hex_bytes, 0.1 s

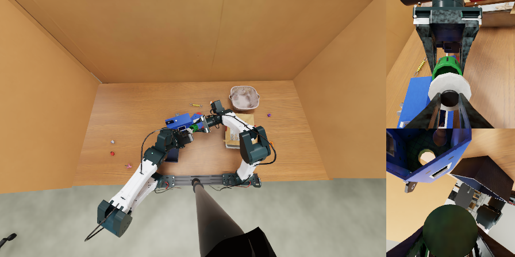R 7 756 284, -92 32 -24, 37 47 -80, 43. L -35 714 236, 61 53 59, 36 47 -80, 19. Camera 896, 0 94 35, 100 0 0

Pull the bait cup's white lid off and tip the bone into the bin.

800800800800800800FFF800800800800800800FFF
